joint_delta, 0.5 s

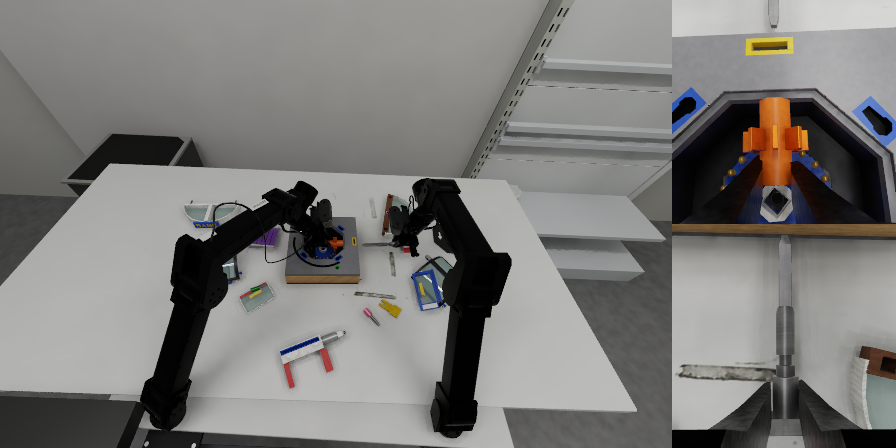R joints 4 131 122 -79 -19 -88, 445 -231 56, 5 32 -94, 100 4 6, 16. L joints -29 130 118 -51 27 55, 435 -19 60, 9 -59 -80, -100 -5 -7, 18. Camera -59 -33 739, 64 -1 -77, 2 -100 3

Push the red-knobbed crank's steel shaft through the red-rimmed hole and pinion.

R503500464541475503484 L500500500500500500482
